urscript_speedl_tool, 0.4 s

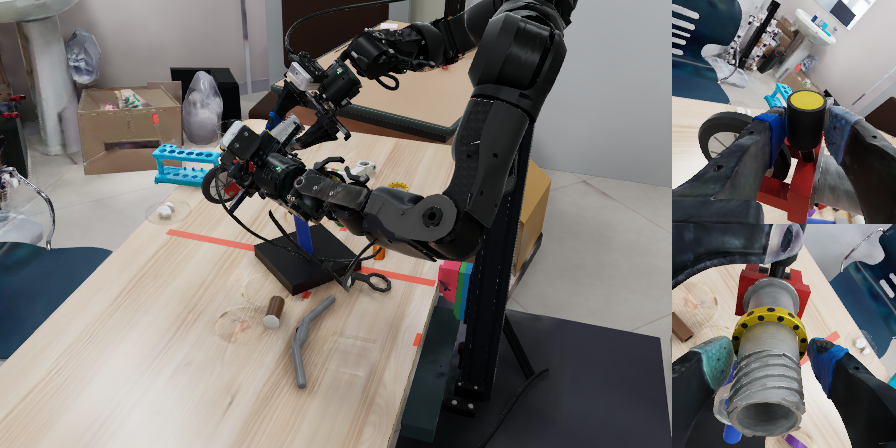R -91 506 1022, -74 58 -34, -59 -34 73, 45. L -161 504 979, -67 2 74, 60 -58 56, 22. Camera 776, 0 55 84, 100 0 0

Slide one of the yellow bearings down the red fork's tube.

speedl(in_tool([-0.001, 0.000, 0.028, 0.00, 0.00, 0.00]), a=5) # right
rq_move(255) # right
speedl(in_tool([0.000, 0.000, 0.000, 0.00, 0.00, 0.00]), a=5) # left
rq_move(255) # left
